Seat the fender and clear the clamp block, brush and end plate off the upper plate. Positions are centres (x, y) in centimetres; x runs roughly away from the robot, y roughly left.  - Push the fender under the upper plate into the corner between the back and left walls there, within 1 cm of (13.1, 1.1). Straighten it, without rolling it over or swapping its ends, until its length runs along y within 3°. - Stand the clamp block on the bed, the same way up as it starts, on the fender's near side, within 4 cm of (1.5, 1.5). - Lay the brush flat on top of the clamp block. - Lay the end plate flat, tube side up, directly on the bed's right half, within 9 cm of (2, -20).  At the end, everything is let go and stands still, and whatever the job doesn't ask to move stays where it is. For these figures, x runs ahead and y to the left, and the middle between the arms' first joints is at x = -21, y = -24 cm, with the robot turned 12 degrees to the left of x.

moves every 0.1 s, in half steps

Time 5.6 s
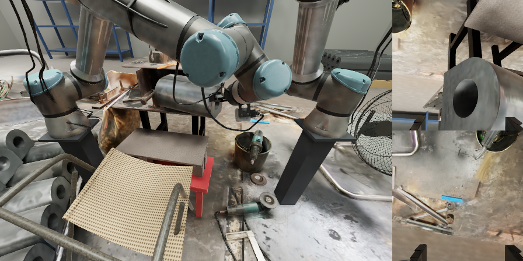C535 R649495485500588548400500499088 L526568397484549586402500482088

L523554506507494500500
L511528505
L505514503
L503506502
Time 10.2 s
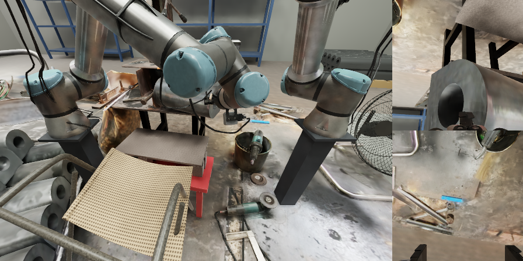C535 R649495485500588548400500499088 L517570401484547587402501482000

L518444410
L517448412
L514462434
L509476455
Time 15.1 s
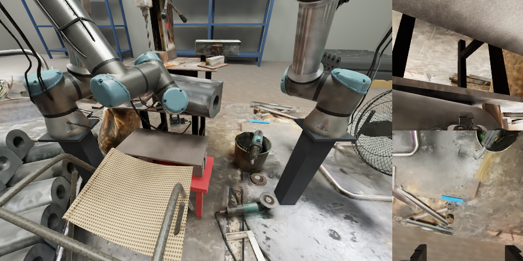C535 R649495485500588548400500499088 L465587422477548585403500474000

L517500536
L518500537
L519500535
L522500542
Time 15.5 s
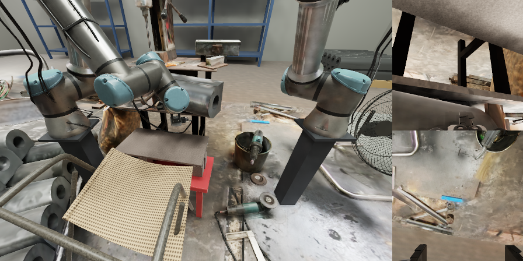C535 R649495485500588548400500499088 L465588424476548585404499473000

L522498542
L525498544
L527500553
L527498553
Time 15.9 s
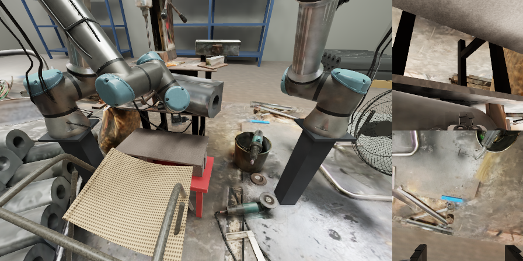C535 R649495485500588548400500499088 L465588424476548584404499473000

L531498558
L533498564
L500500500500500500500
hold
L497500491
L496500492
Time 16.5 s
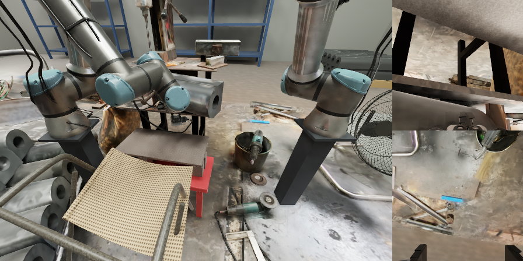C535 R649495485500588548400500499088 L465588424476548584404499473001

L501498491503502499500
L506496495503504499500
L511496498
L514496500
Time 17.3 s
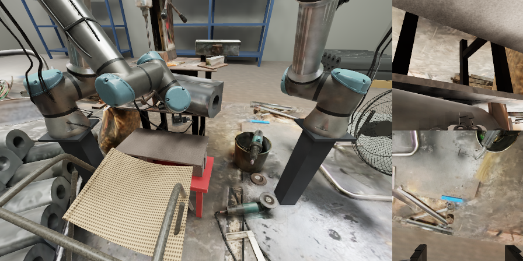C535 R649495485500588548400500499088 L467587423477548585403499474000

L519498518
L521498519
L526496523
L529496522
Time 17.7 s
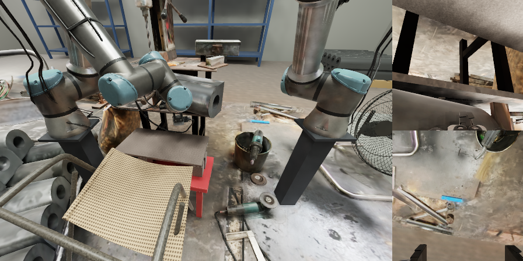C535 R649495485500588548400500499088 L468587425477548585403499474000

L528494519
L526494515
L526496518
L529496522
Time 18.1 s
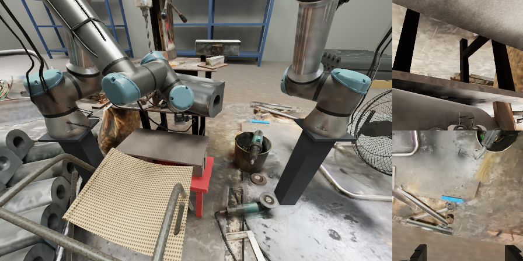C535 R649495485500588548400500499088 L469587426476548585404499474000

L529494525
L523496523
L519496525
L517496524
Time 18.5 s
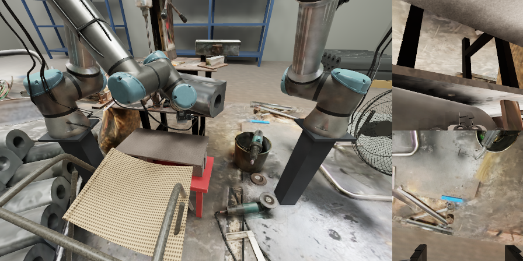C535 R649495485500588548400500499088 L471587428477548585403499474000

L516498526
L517498531
L509498518
L501496506
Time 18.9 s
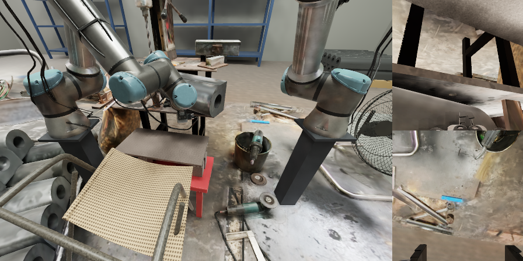C535 R649495485500588548400500499088 L471587429477548585403499474000

L493496495
L495494494
L494482474
L492474456
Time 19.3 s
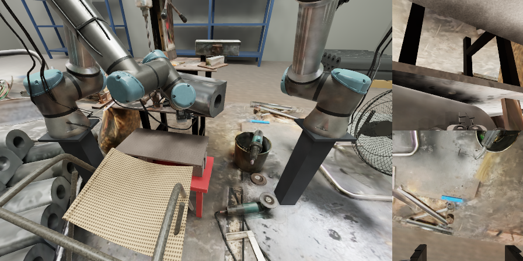C535 R649495485500588548400500499088 L470586428477547585403500475000

L511454435501502498500
L533438421501504498500
L562420409501506498500
L586408404500508500500
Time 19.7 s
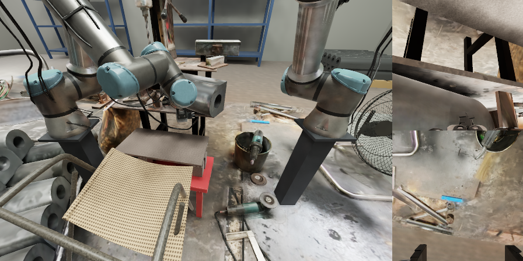C535 R649495485500588548400500499088 L474579419479547586403500476001

L604400402500508500500
L617396401500510500500
L590422426500508500500
L594422426500508500500
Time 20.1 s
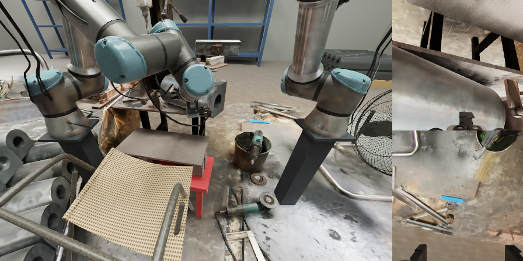C535 R649495485500588548400500499088 L486568408482547586402500479001

L598418424500508500500
L610410418500510500500
L620404410502510501500
L594424431502508501500
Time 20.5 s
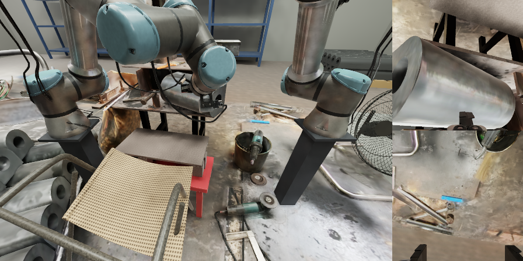C535 R649495485500588548400500499088 L498557399485547587401501483000

L564450452
L537472474
L520490489
L500500500
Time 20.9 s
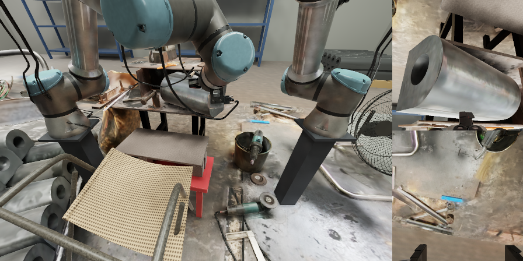C535 R649495485500588548400500499088 L504552395486547587401500484001

L500500500
hold
hold
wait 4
L537522513498504499500
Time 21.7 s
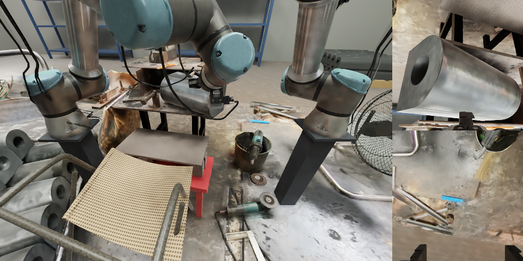C535 R649495485500588548400500499088 L504552395487547587401500485001

L618572547497510501500
L692620591497518501500
L677612585500516500500
L665608592502516501500
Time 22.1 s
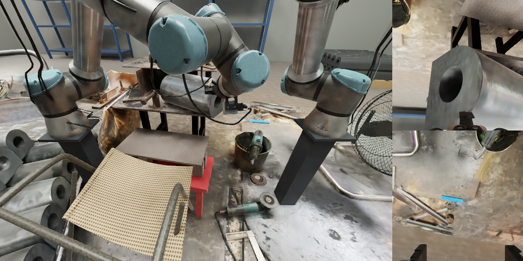C535 R649495485500588548400500499088 L519561400491548587401500490001

L612574567503510499500
L569548545502506501500
L538528526
L520516514
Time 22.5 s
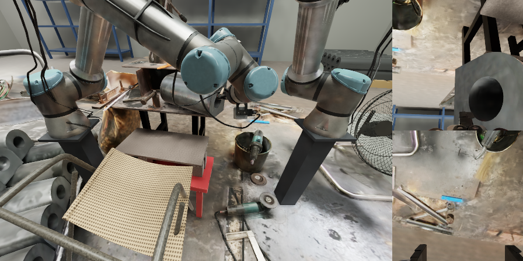C535 R649495485500588548400500499088 L531569408495547588400500494001

L510510507
L505506503
L503504502
hold
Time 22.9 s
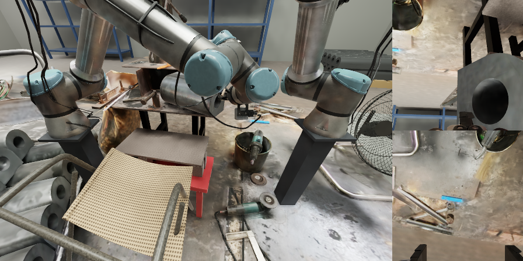C535 R649495485500588548400500499088 L533570409495547588400499494001

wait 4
L489498505
L482498509
L473498515
L469498520
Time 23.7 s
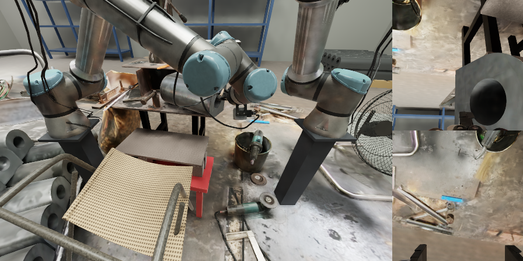C535 R649495485500588548400500499088 L531570410494547588400499494001

L467498523
L466498525
L466498525499500497500
L463498526
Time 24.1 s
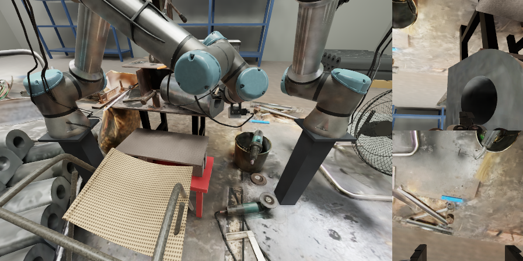C535 R649495485500588548400500499088 L527571412494547588400500494001

L470496523
L474496521
L479494517
L483494515
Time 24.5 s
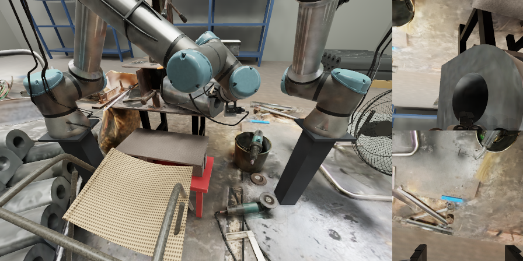C535 R649495485500588548400500499088 L524570415495547588400501494000

L484496516
L483496518
L480496522
L480496525
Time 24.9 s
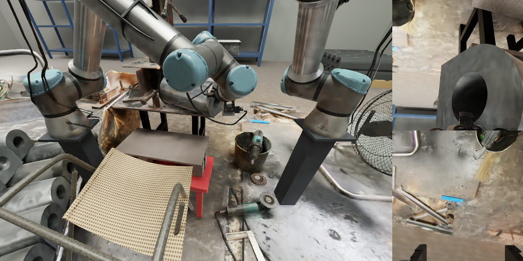C535 R649495485500588548400500499088 L523570415496547588400501494000

L479494527
L475494529
L473494532
L470494533
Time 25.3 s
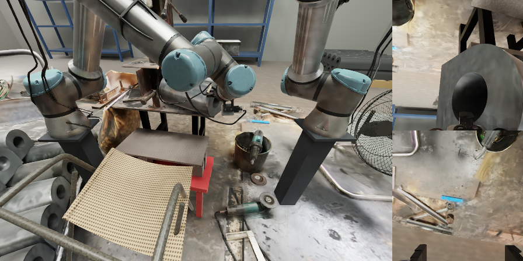C535 R649495485500588548400500499088 L522570416496547588400501495000

L467492538
L467492538
L466492539
L461492543
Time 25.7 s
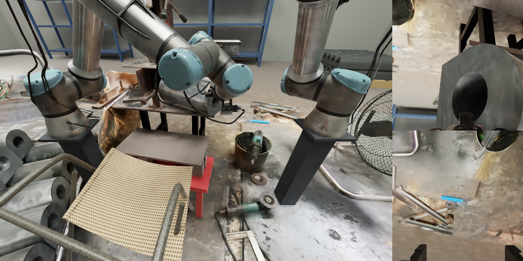C535 R649495485500588548400500499088 L521570417496547588400502495000

L462494542
L461492543
L466492539
L469492535501496503500
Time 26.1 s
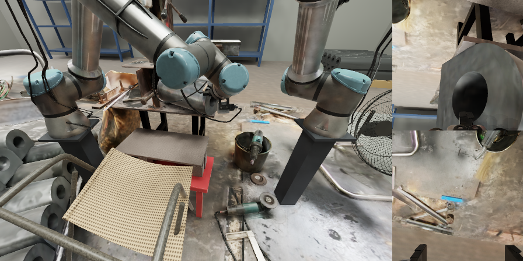C535 R649495485500588548400500499088 L519570419496547588400502495000

L465492537
L466492539
L470492533
L467492538
